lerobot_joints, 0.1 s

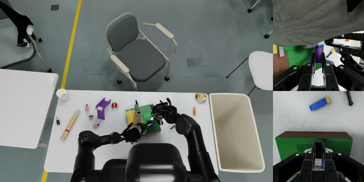R joints 82 9 -43 38 -121 14 42, 403 -89 90, 7 3 -100, -96 -28 -7, 15. L joints -45 2 -7 -77 -130 -11 -27, 355 -55 90, 43 -58 -69, 20 -68 70, 15. Camera 28 29 1372, 41 3 -91, 6 -100 0
{"right_j1.pos": 82.2, "right_j2.pos": 8.6, "right_j3.pos": -42.5, "right_j4.pos": 38.0, "right_j5.pos": -121.0, "right_j6.pos": 14.1, "right_j7.pos": 42.4, "right_grip.pos": 17, "left_j1.pos": -45.3, "left_j2.pos": 2.4, "left_j3.pos": -7.2, "left_j4.pos": -76.7, "left_j5.pos": -129.6, "left_j6.pos": -11.0, "left_j7.pos": -26.5, "left_grip.pos": 17}

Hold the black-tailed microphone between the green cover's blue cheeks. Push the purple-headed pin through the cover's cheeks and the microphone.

{"right_j1.pos": 82.7, "right_j2.pos": 8.2, "right_j3.pos": -42.4, "right_j4.pos": 39.2, "right_j5.pos": -120.9, "right_j6.pos": 14.4, "right_j7.pos": 42.1, "right_grip.pos": 34, "left_j1.pos": -45.1, "left_j2.pos": 2.3, "left_j3.pos": -7.0, "left_j4.pos": -76.8, "left_j5.pos": -129.2, "left_j6.pos": -11.8, "left_j7.pos": -26.5, "left_grip.pos": 0}
